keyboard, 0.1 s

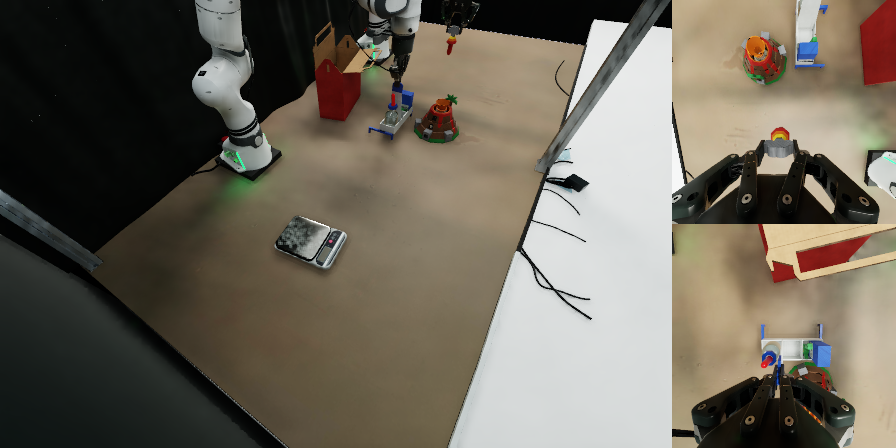R 203 556 1087, -1 100 1, 54 0 84, 6. L 452 473 1322, 0 100 0, -84 0 54, 49. Camera 771, -5 80 60, 100 6 0

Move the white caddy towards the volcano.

R> f2 x6 L> x40
